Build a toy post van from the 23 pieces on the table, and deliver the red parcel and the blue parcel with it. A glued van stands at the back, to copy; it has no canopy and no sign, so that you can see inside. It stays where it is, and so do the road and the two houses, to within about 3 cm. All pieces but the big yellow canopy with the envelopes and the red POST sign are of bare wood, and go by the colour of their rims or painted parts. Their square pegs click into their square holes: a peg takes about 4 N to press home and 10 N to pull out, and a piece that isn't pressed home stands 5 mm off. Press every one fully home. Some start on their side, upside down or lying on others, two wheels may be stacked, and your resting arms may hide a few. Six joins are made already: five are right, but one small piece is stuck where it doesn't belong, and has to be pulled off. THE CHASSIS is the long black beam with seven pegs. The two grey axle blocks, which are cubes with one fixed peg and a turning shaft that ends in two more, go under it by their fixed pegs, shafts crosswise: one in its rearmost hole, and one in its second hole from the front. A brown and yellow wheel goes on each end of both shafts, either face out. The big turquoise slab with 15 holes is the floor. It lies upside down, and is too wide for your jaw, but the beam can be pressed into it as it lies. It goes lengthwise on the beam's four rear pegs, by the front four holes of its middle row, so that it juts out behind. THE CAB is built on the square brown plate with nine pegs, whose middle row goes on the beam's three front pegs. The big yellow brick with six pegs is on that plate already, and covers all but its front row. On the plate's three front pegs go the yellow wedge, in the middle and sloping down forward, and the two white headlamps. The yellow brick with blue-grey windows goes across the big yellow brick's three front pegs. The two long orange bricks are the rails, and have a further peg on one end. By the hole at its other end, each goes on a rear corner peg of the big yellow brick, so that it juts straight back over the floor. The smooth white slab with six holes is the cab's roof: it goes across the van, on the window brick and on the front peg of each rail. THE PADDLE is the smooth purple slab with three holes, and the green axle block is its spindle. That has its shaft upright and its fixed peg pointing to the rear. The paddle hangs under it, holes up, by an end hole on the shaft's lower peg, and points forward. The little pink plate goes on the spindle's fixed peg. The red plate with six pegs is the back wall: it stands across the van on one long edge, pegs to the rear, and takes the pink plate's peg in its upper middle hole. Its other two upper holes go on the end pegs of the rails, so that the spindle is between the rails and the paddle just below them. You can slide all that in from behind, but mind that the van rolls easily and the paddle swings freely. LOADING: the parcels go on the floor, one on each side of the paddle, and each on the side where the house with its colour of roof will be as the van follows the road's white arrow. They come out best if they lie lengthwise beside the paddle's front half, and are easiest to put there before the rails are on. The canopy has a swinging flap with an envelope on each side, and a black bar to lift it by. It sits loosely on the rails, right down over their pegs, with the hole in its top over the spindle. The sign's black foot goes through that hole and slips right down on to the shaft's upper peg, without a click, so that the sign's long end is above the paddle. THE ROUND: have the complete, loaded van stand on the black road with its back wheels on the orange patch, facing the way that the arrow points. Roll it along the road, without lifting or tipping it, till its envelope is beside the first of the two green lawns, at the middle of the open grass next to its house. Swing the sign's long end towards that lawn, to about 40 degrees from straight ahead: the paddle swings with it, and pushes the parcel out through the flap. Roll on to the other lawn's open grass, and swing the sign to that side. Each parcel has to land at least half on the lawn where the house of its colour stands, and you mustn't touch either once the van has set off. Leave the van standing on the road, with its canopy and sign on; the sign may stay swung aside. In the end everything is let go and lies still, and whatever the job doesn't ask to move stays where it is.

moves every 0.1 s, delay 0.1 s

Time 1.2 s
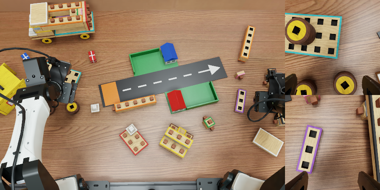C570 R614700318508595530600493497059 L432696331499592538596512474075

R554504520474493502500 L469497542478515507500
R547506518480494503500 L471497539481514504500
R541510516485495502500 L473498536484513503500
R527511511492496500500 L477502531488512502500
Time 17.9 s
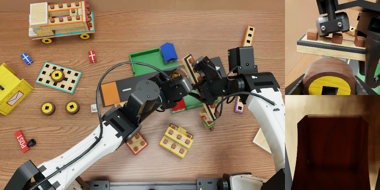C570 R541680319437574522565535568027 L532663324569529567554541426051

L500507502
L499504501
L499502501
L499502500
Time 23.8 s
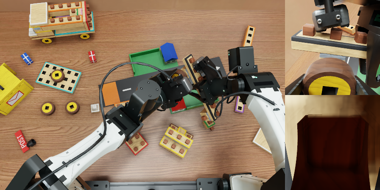C570 R541680320438575522566534567027 L533666325569530566554540426051

R498498499 L502500501
R498498498 L502500501
R498498499 L503500501
R498498499 L503500501
R498498499 L502500501
R498498498
R497498498
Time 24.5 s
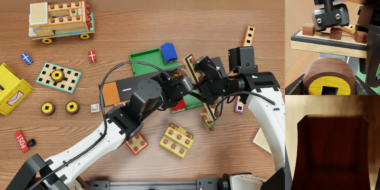C570 R541680320438575523566534567027 L533666325569531566553540425051

R497498498
R497498498
R497498498
R497498498
R497498498 L500500500501501498490
R497498498 L500500500501502497490
R497498498 L497499497500502498490
R497499497 L494499494
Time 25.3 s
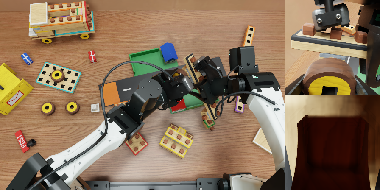C570 R542680320438575523567534567027 L534666325569530566553540426051

R496499497 L491498494
R497499497 L488498495
R498500497 L487497495
L486496496
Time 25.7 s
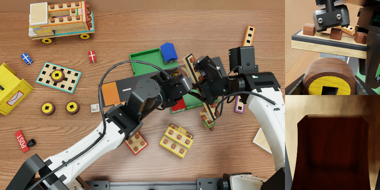C570 R541680320436574522565536567027 L533665325570530565553539425051

R501501499 L490497497
R503502500 L493499498
R503502500 L497500498
R503502500 L500500499
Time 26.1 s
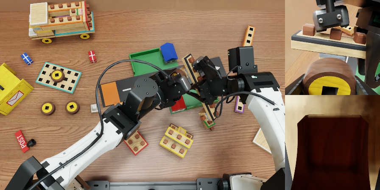C570 R540679320436573522564536568027 L532665324571531564552539424051

R503502500 L500501499
R503502500
R502501500
L498499500
L498499500
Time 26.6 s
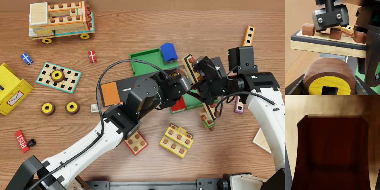C570 R541680320437574523565534568027 L532666325571531564552539424051

L498499500
L497500500
L497500500
L497500500
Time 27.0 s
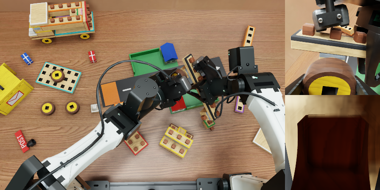C570 R541679320437574523565534568027 L532665325571530564552539424051

L498500499
hold
hold
hold
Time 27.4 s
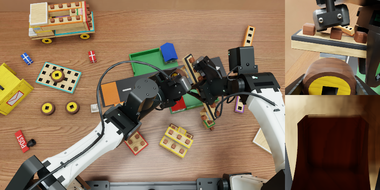C570 R541679320437574523565534568027 L532665325570530565553539425051

hold
hold
hold
hold
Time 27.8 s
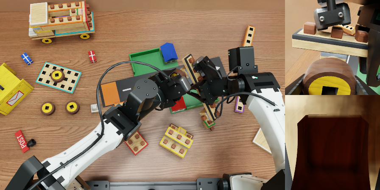C570 R540679319437574523565534568027 L532665325570530565553540425051

R501502500 L498498498
R501502500 L495496498501500500490
R502502501 L494495497
R503502502 L493493497501499500490
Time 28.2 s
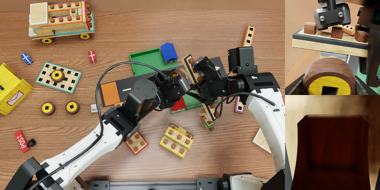C570 R540679319435573522563536569027 L531665324570530565553540425051

R504503502 L497494498
R504503503500502498490 L502494499
R504503503 L504496499
R504503502 L504496500
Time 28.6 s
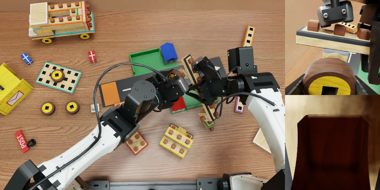C570 R540679319435573521563536569027 L530665324568530567555540427051

R504503502 L504496499
R503502502 L505496499
R502501502 L505496499
L505496498
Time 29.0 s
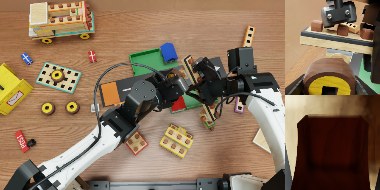C570 R540680319437574522564535568027 L530665324567530568555540427051

L505496499
L504496499
L504496500
L503496500
L503496500
L503496500
L502496501
L502497501
hold
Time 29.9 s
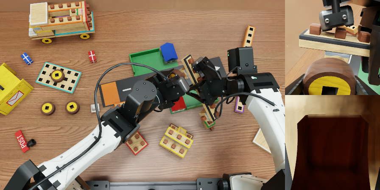C570 R540680319437574522564534568027 L531664324568529567555540427051

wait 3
L502501499
L504502497
L504502497
L503502499499500500490
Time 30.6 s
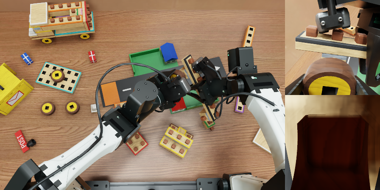C570 R540680319437574522564534568027 L532665323569529566553540426051

L502502501
L501501502
hold
hold
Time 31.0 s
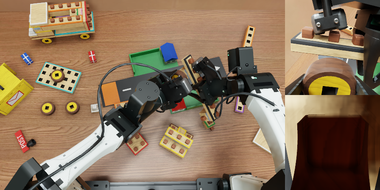C570 R540680319437574522564534568027 L533665323569530566553540425051

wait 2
L500501502
L501501502
L501502502
L501501502
L501502502
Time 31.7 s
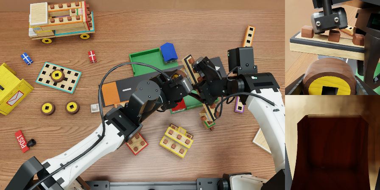C570 R540680319437574522565535568027 L533666324569530565553539425051

L501503502
L501505502
R498500499 L501504502
R497499499 L500504501
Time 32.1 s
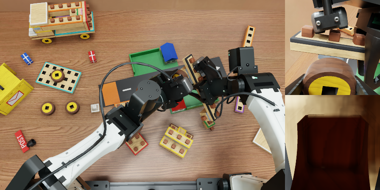C570 R541680320438575523566534567027 L533666324569530566554540425051

R498499499 L500504501
R498499499 L500504501
R498499499 L500504501
R498499499 L500503500
R498499499 L500503500
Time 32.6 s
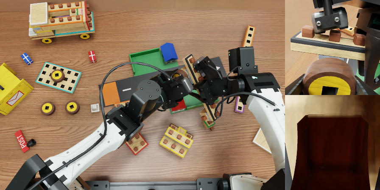C570 R541680320438575523566534567027 L534666324570529566554540425051

R498499499 L500504500
R498499499 L500503500
R498499499 L499504500
R498498499 L499503499
R498498499 L499503500
R498498499 L499503499
R498498499 L500504500499500501490
R498498499 L501506501498500502490
R498498499 L501505501
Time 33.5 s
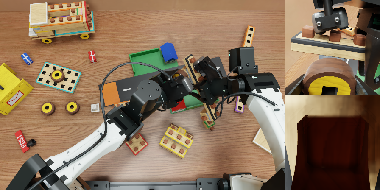C570 R541680320438575523566534567027 L534666324570529566554540425051

R498498499 L501504501
R498498499 L501503501
R497498499 L500502502
R497498499 L500502502
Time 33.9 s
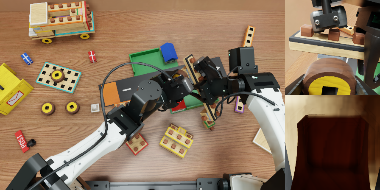C570 R541680320438575523566534567027 L534666324569530565553539425051

R498498499 L501502501
R497498499 L501502501
R497498499 L500502501
R497498499 L500502501
R497497499 L500502501
R498498499 L500502501
R498498499 L500502501
R497498499 L500502501
R497498499 L500500501500500499490
R498498499 L499499500501501498490
R498498499 L497499498
R498498499 L494498495
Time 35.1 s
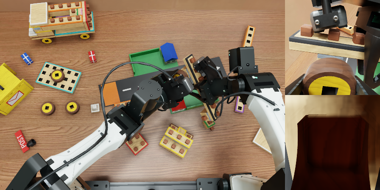C570 R542680320438575523566534567027 L534666324569530565553539425051

R498498499 L492499495
R498498499 L489498495
R498499499 L487498496
L486497498
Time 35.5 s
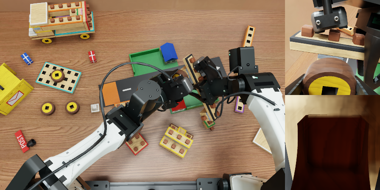C570 R541680319436574522565535568027 L533666324570529565553539425051

L486498499
R503501501 L491499498
R503501501 L494500499
R503501501 L497501499
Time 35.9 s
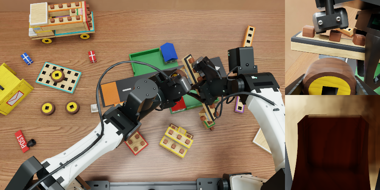C570 R540680319436573522564536568027 L532665324571529564552538424051

R503501501 L499501499
R503501501 L500502500
R503501501 L499501501
R503500501 L498501501
L498500501
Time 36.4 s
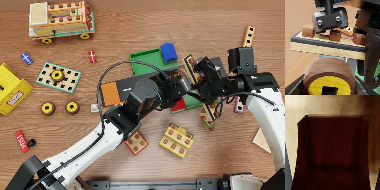C570 R540680319437574522565535568027 L533666324571530564552538424051

L497499500
L497499500
L497499500
L497499500
L497499500
L497499500
L498500500
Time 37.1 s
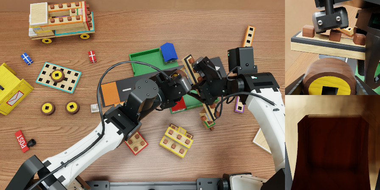C570 R541680319437574522565535568027 L533666324571529564553539424051

L498500499
hold
hold
hold
hold
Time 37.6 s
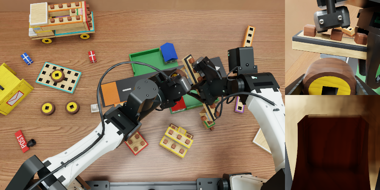C570 R540680319437574522565535568027 L532666324570529565553539425051

hold
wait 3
L497498499
L495497498500500501490
L493496497
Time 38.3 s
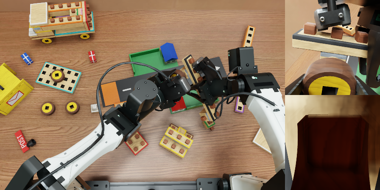C570 R540679319436574522564535568027 L532666324570530565553539425051

R501502502 L493494497501500501490
R502502502 L494495498
R502502502 L499498500
R502502502 L503501501
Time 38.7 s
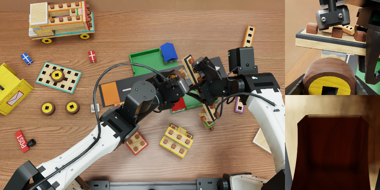C570 R540679319436573522564535569027 L530664323570529565553540425051

R502502502 L504501501
R502502502 L504501501
R501502502 L503501501
L504501501
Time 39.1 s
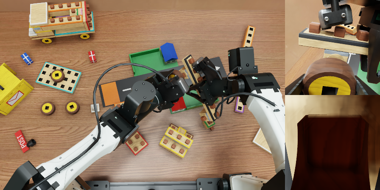C570 R540680319437574522564535568027 L530664323569529566554540426051

L504501501
L504501501
L504500501
L503498500
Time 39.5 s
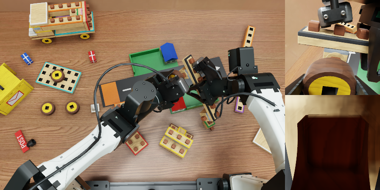C570 R541680319437574522565534568027 L530666324569530566554540426051

L503496500
L502495500
L502495500
L502495501
L502496500
L501498500
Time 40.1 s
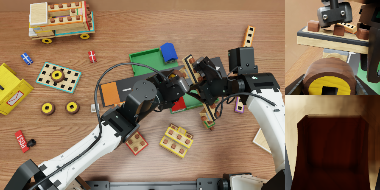C570 R541680319437574523565534568027 L531665324569530566554540426051

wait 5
L503500499
L505501499499501500490
L506501499
L505501501
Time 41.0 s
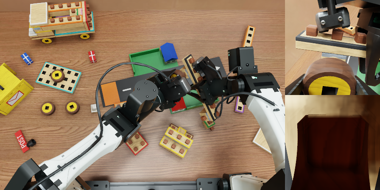C570 R541680319437574522565535568027 L532665324569530566553540426051

L503501500
hold
hold
hold
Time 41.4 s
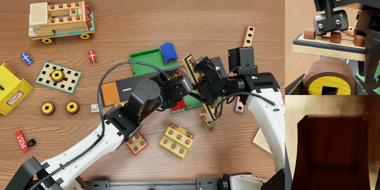C570 R541680319437574522565535568027 L533665324570530565553540425051

hold
hold
hold
hold
L499501501
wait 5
L500501501
L500502501
L500502501
L501501502
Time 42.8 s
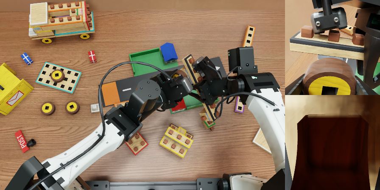C570 R541680319437574522565535568027 L533666324570531565553540425051

L501501502
L501501502
L502502503
L502503503500499500490
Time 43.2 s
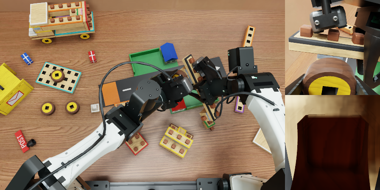C570 R541680320438575523566535567027 L533666324570531565553540425051

L502503502
R499498498 L501502502
R498498498 L501502501
R498498498 L501501501
R498498498 L501502501
R498498498 L501501501
R498498498 L501502501
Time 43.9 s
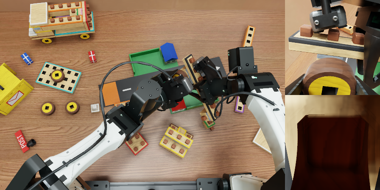C570 R541680320438575523566534567027 L534666324570531565553539425051

R498498498 L501502501
R498498498
R498498498
R497498498
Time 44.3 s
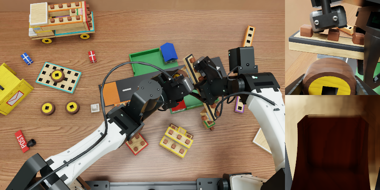C570 R541680320438575523566534566027 L534666324569530565553539425051

R497498498
R498498498
R498498498 L499500500500501499490
R497498498
R497498498 L497499497
R497498498 L494498495
R497499498 L491498495
R498498498 L489497495
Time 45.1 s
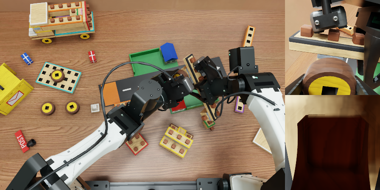C570 R541680320438575523566534567027 L534666324570530565553540425051

R498499499 L487497496
L485497498
L485499498
R507503503499503497490 L490500498
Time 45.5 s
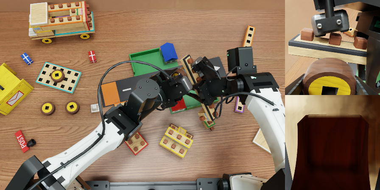C570 R539679319434572521562536570027 L533665324571530564553539424051

R507503503499503497490 L492501498
R507503503499503497490 L495501499
R507503504499503497490 L498502499
R506503503499503497490 L499502499
